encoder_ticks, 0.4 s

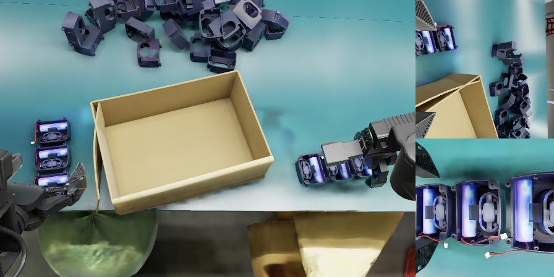R joints -26 -61 44 -89 38 16 75, 431 -475 21, 5 -26 -96, 99 14 1, 86. L joints 23 16 17 -160 47 79 20, 369 224 201, 79 -12 -60, -14 -99 2, 108. Camera 144 -7 850, 38 -8 -92, -1 -100 8
1752,1351,2551,1030,2480,2235,2902,86,2311,2234,2242,228,2588,2943,2275,108

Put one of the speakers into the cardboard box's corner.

1753,1351,2553,1029,2480,2231,2902,40,2311,2234,2242,228,2588,2943,2275,108
